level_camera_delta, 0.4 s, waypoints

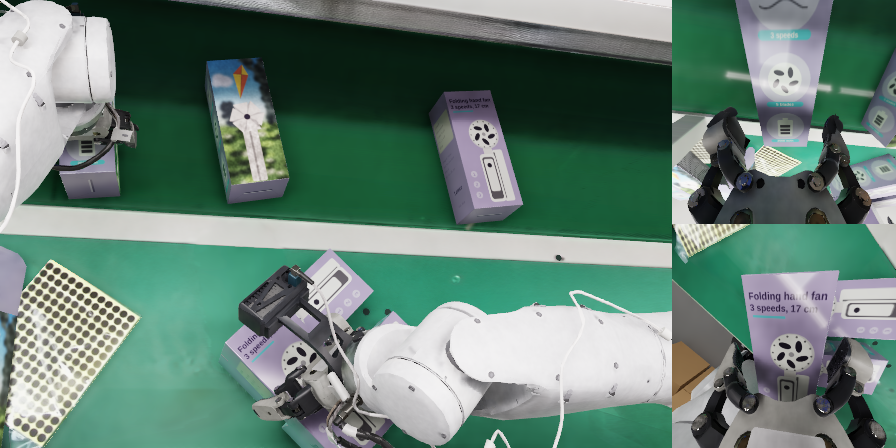R 127 736 103, -36 93 12, 68 17 72, 120. L -138 786 387, -3 98 18, 99 0 16, 106. Camera 849, 22 91 35, 97 -23 0

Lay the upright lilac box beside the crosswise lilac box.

R500500500500500500501 L500518501500500500501
